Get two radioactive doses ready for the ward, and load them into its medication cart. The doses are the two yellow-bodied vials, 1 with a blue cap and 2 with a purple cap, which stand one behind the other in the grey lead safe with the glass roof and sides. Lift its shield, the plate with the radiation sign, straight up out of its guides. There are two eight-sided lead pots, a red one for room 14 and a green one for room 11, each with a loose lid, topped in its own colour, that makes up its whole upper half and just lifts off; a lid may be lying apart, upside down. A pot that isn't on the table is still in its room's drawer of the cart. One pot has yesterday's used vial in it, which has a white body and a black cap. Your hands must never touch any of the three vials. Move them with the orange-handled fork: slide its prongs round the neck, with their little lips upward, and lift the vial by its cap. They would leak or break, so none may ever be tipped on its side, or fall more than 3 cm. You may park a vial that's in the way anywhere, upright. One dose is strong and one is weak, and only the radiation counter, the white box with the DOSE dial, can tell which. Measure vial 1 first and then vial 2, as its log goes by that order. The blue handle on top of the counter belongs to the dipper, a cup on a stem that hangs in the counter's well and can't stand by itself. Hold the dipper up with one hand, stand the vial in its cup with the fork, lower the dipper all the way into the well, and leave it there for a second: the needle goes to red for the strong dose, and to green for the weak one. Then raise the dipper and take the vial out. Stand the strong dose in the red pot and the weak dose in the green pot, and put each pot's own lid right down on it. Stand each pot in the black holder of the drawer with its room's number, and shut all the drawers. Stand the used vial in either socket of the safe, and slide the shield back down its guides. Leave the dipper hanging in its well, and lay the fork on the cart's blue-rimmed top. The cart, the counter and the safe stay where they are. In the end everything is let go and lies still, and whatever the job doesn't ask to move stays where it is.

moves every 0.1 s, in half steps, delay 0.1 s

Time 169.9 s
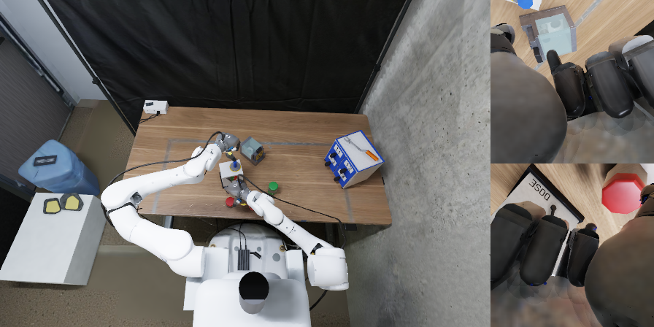C562 R487811365503600501541500409062e586776289 L489767405500600499511501599042e395707323

R487510495499502504500
R493508495
R496504499
hold
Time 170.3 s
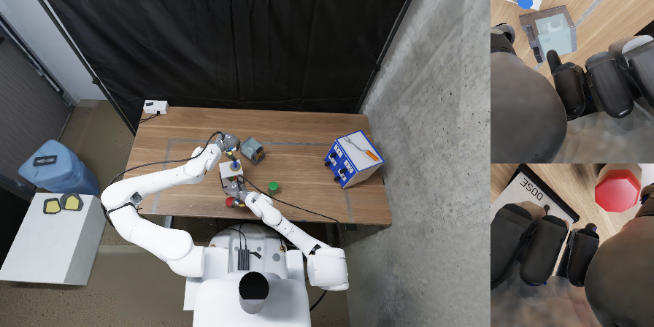C562 R485813364501600500540499408062e584777288 L489767405500600499511501599042e395707323

hold
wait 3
R500516500500502500500
R500528500
R499534497
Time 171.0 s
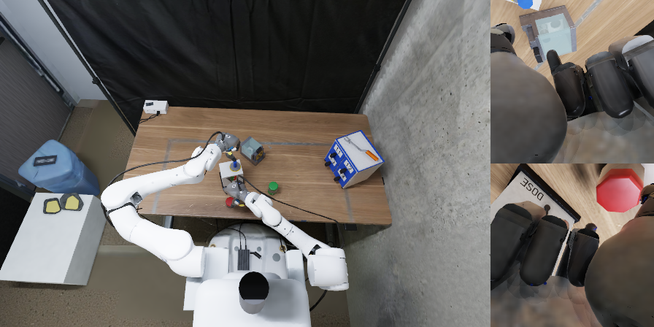C562 R484814365500600500539500408062e584777288 L489767405500600499511501599042e395707323

R501528498500502500500
R501522498
R501520496
R501518498
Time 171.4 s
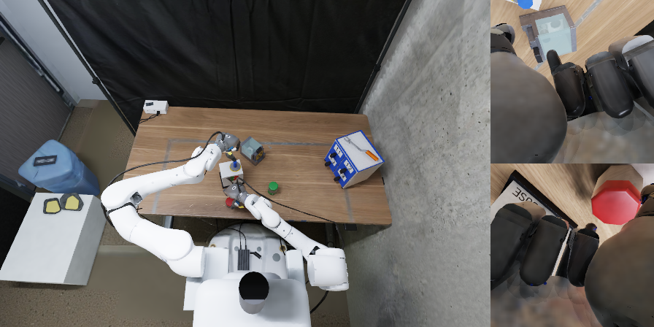C562 R484819365500600501538500407062e584777286 L489767405500600499511501599042e395707323

R501518498
R501518498
R501514498
R503508499
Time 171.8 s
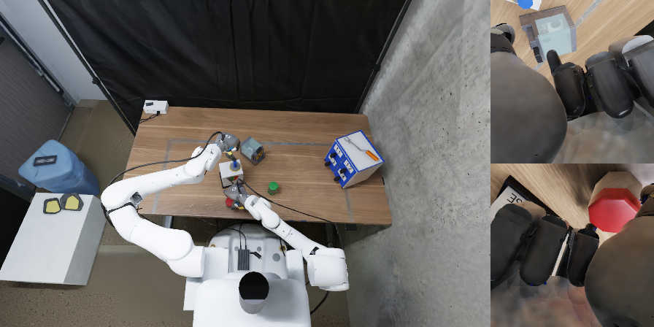C562 R484822365500600500538500407062e584777286 L489767405500600499511501599042e395707323

hold
hold
hold
R501502498498500499460
R501502498498500499460
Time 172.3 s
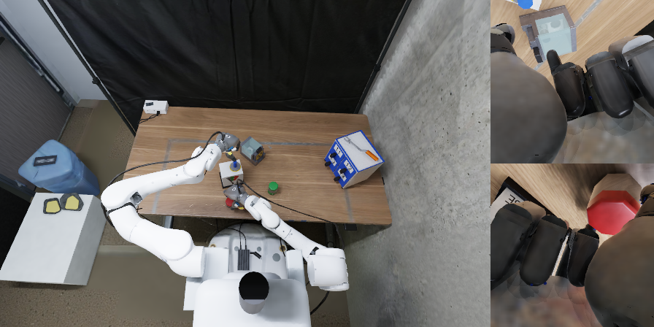C562 R484822365500600500538500407062e584777285 L489767405500600499511501599042e395707323

R500500500500500500460
R500500500500500500460
R500500500500500500460
hold
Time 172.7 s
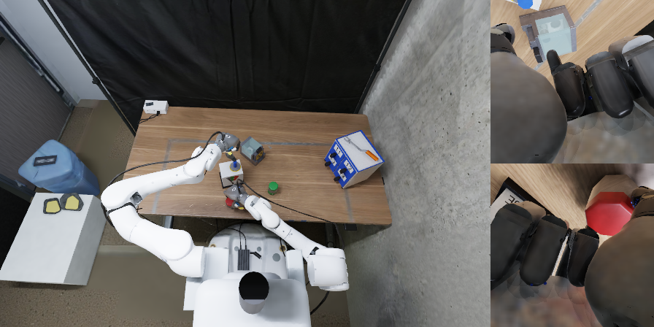C562 R484822365500600500538500407046e584777286 L489767405500600499511501599042e395707323

hold
R500488500
R500474500
R499458502
R498446506
R498462506
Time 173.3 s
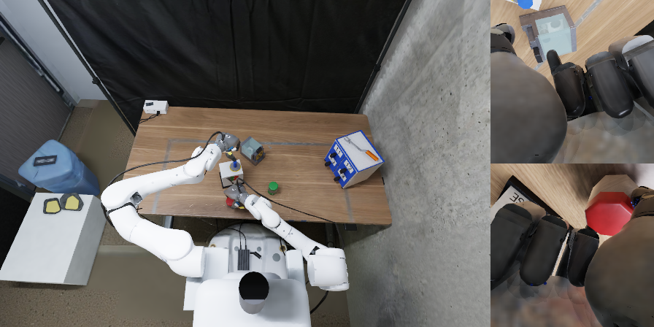C562 R485818364501600499538499408046e584777286 L489767405500600499511501599042e395707323

R496480505
R497492503
R497494501
R497494501
R497494501
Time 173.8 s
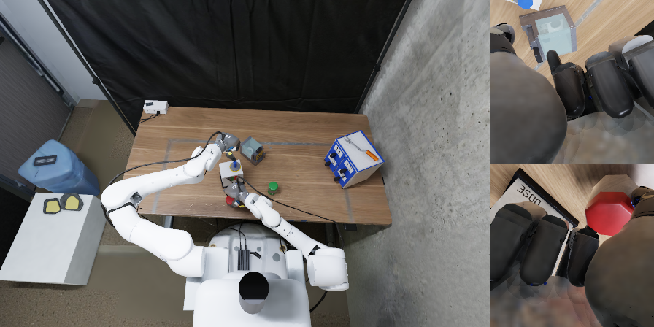C562 R485815364501600500538499407046e584777287 L489767405500600499511501599042e395707323

hold
hold
hold
hold
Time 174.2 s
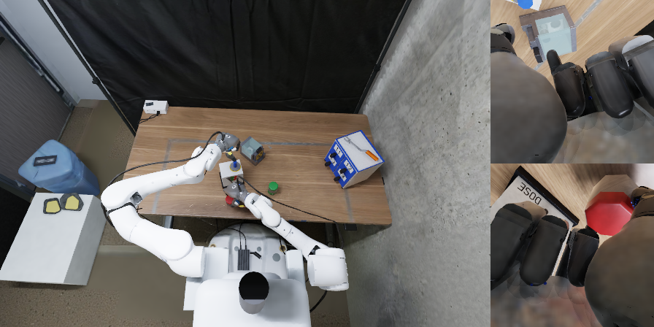C562 R484815365500600500538500407046e584777288 L489767405500600499511501599042e395707323

R525472525
R552446548498502499490
R569440559503506497490
R567450548503506497490
R562460533
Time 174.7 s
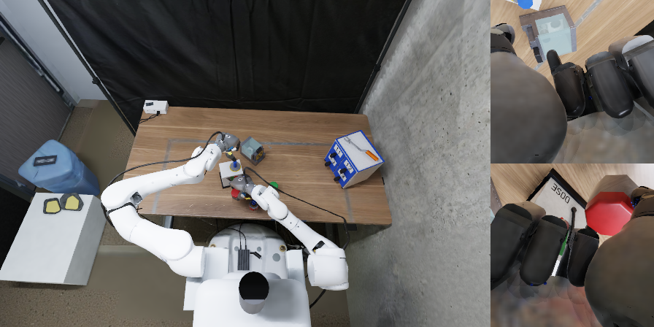C562 R493806371501600499536498407046e588775291 L489767405500600499511501599042e395707323

R570472523
R576482515503504499490
R575492506501506498490
R549498500
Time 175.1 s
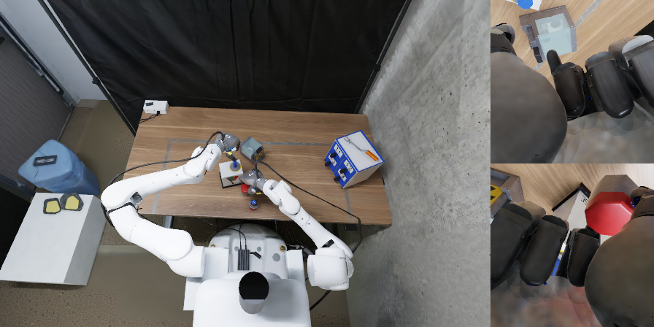C562 R506801375501600499535499406046e596771292 L489767405500600499511501599042e395707323

R539506494
R533510487e535486482
R537512487e535484482
R532510489499502497490
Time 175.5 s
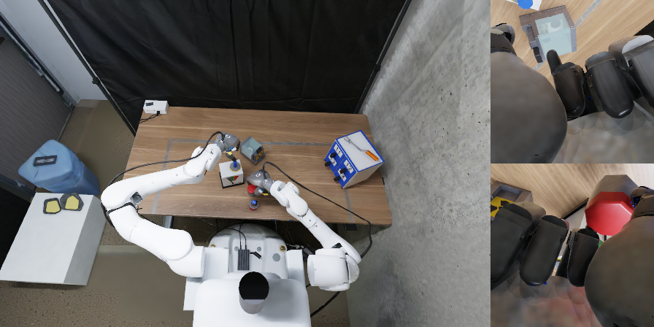C562 R513801374501600499534499406046e602769288 L489767405500600499511501599042e395707323

R525510491
R519508490
R518508492
R516506493
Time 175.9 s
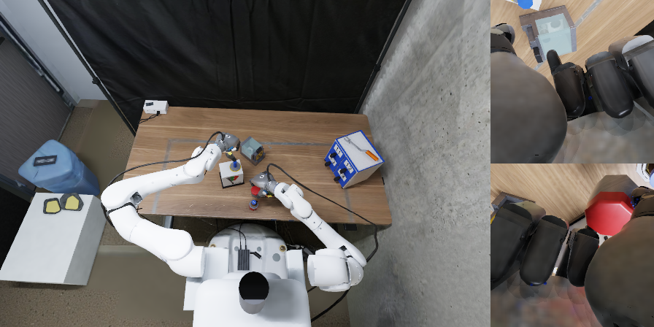C562 R517802372501600499533498406046e606768285 L489767405500600499511501599042e395707323

R516506493
R516506493
R510506495
R505504498
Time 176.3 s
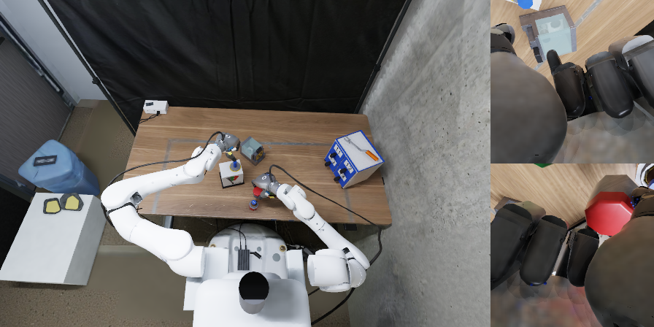C562 R520803371501600498533498406046e608767283 L489767405500600499511501599042e395707323

hold
hold
R490504477501502498490
R478506457
R473506453
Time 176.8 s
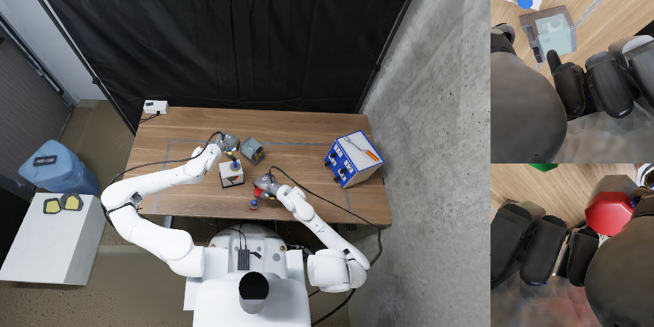C562 R520803369503600500532499405046e608767282 L489767405500600499511501599042e395707323

R479512462497500501490
R485516473
R483518472
R488512480
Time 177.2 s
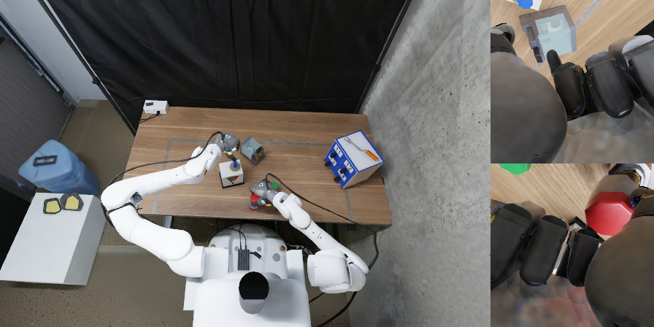C562 R516805363503600499531498405046e607769278 L489767405500600499511501599042e395707323

R494514489
R497516497
R501518498
R501518498
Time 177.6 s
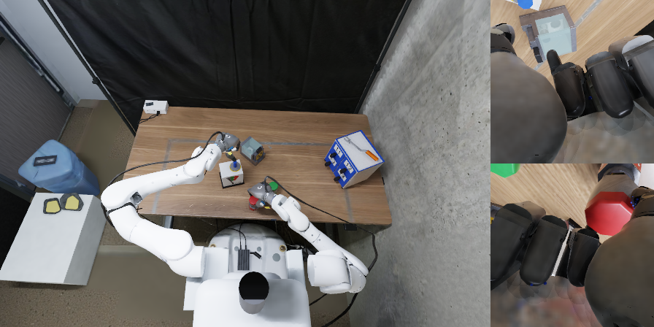C562 R515807361502600499532498405046e606769276 L489767405500600499511501599042e395707323

R501518498
R501520498
R501514498
R503508499
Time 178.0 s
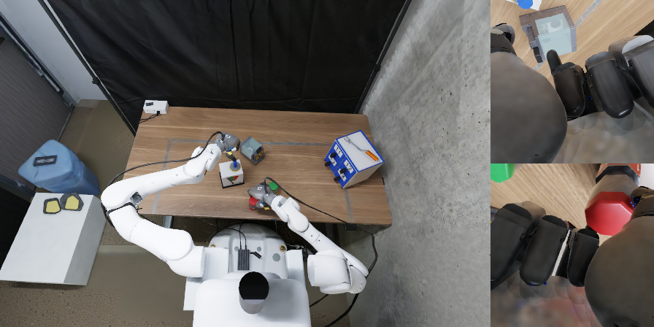C562 R515810361502600499531498405046e606769275 L489767405500600499511501599042e395707323

hold
hold
R502508501500502500490
R502514501
R501512498
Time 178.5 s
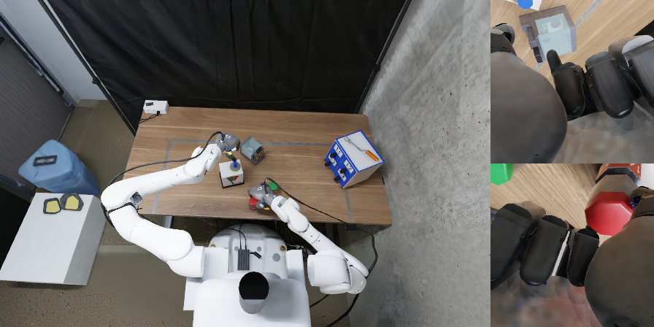C562 R515811361502600499531498405046e606769275 L489767405500600499511501599042e395707323

R499512497
R498514499
R500512500
R499506497
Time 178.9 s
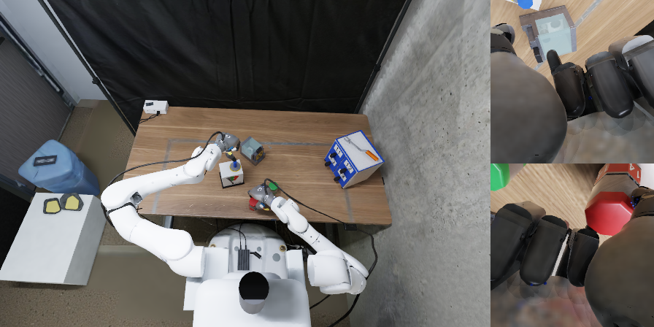C562 R515813361502600499531498405046e606769274 L489767405500600499511501599042e395707323

hold
hold
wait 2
R499502497500500500521
R501502498500500500521
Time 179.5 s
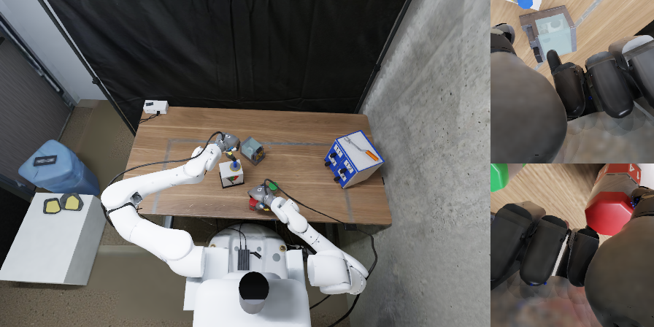C562 R515814361502600499531499405046e606769274 L489767405500600499511501599042e395707323

R501502498498500499519
R500500500500500500505
hold
hold
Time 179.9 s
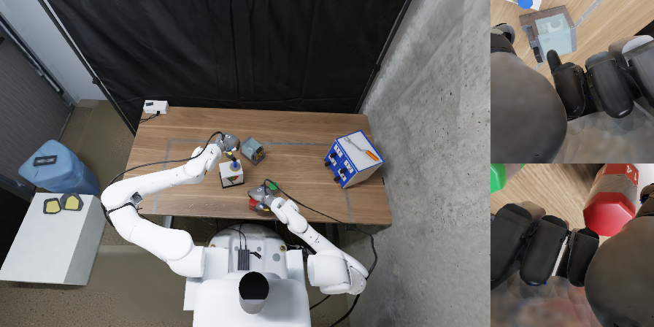C562 R515814361502600499531498405061e606769274 L489767405500600499511501599042e395707323

hold
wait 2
R504468501
R506436502501500498500
R533442509506500490500
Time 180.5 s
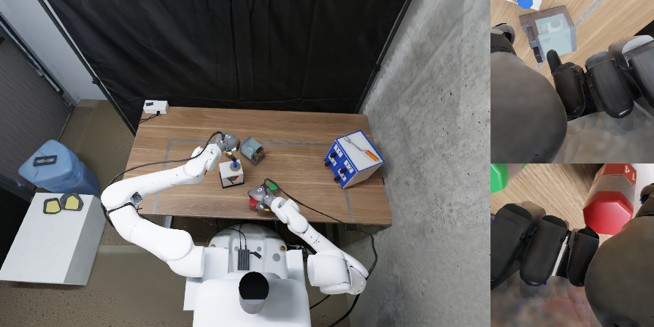C562 R515811360503600498531497405062e607769274 L489767405500600499511501599042e395707323

R558468510509498482500
R569488505507498481500
R569496504508498480500
R573504501508498480500
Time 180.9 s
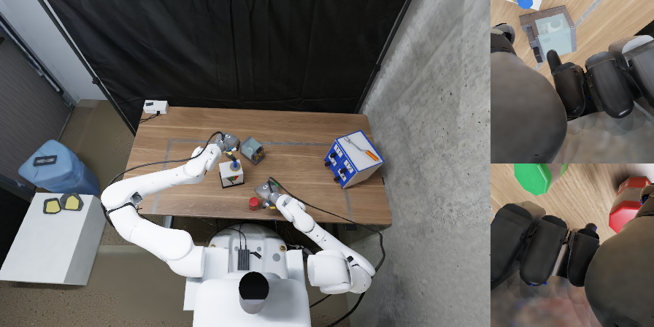C562 R526805362513599503531499405062e612765276 L489767405500600499511501599042e395707323

R575506499508498480500
R577506500509498478500
R577506502507498477500
R575508501507498477500
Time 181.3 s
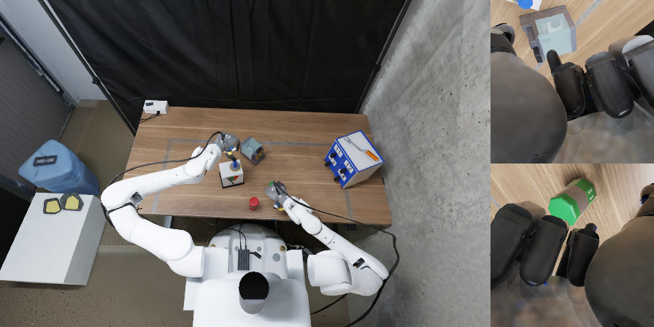C562 R540806362527596509532499405062e620757273 L489767405500600499511501599042e395707323

R577506506509498478500
R576508508507498477500
R576508508507498477500
R574508514509498478500
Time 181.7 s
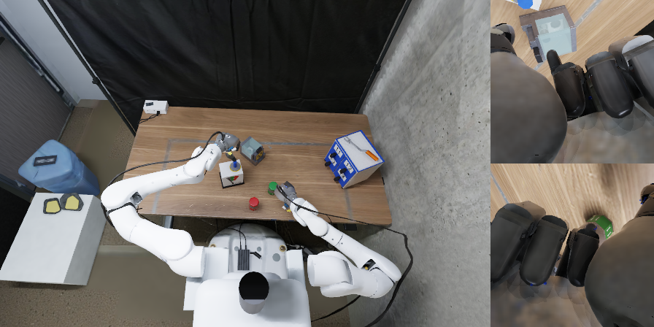C562 R555806364541590514533500406062e627749271 L489767405500600499511501599042e395707323

R575510516507498477500
R574510518507500477500
R575508523507500477500
R572510524506498479500
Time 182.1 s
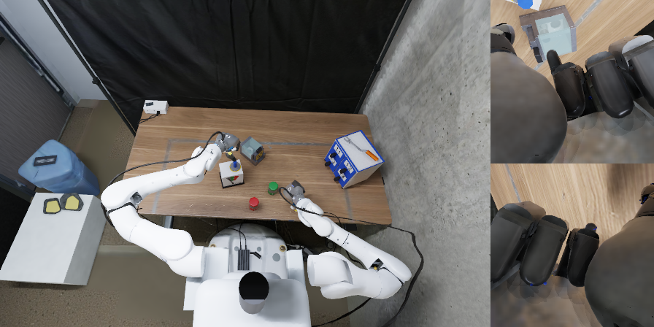C562 R569808368555581520534501406062e631742270 L489767405500600499511501599042e395707323

R572508526507498477500e503494486
R573508527507498477500e498504484
R570512525506500479500
R570510530508500480500
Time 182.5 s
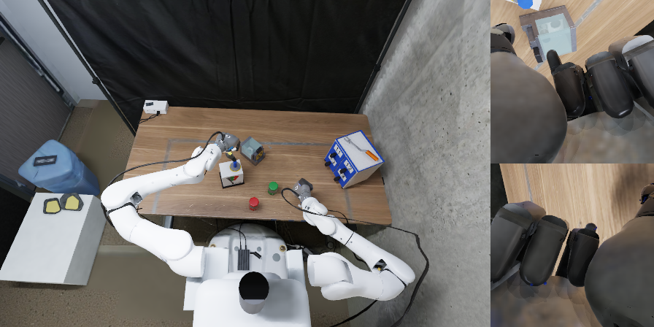C562 R583809374566570525535501406062e632740269 L489767405500600499511501599042e395707323

R567510531506500479500
R567510531506500479500e495510496
R566508534506498479500e493516495
R563508535507500481500
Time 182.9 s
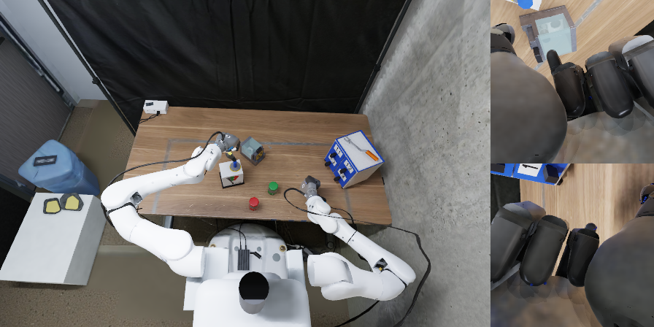C562 R596810380576558530536500407062e632740269 L489767405500600499511501599042e395707323

R565508536508500480500
R559508536507500481500
R539506522503500488500
R531504519502500490500
